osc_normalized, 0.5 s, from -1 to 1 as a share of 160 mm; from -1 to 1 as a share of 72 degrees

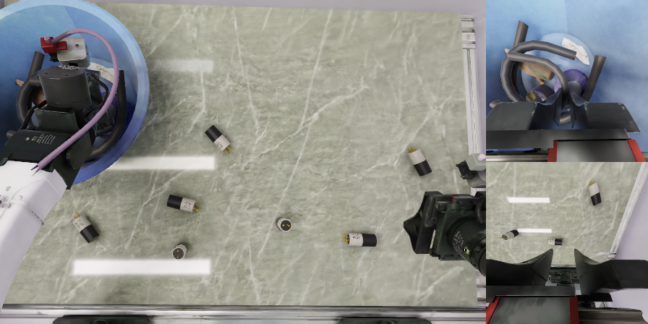R 258 -299 177, 41 1 -91, 3 -100 0, 47. L 476 323 87, 61 30 -74, 23 -95 -20, 16. Camera 307 29 701, 10 -3 -99, 2 -100 3

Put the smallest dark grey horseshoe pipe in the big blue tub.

[0.000, 0.000, 0.000, 0.000, 0.000, 0.000, -0.11, 0.000, 0.001, 0.000, -0.001, -0.003, 0.000, 1.00]
